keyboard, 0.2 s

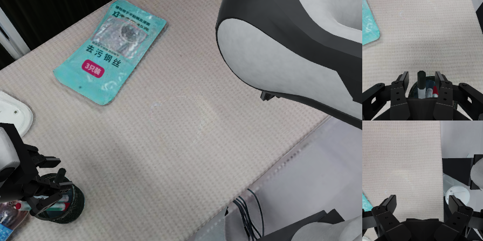R 106 502 288, 4 100 -5, 56 -6 -83, 85. L -226 661 167, 42 87 27, 54 0 -84, 44. Camera 790, 0 92 38, 100 0 0

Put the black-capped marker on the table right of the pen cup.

L> x40
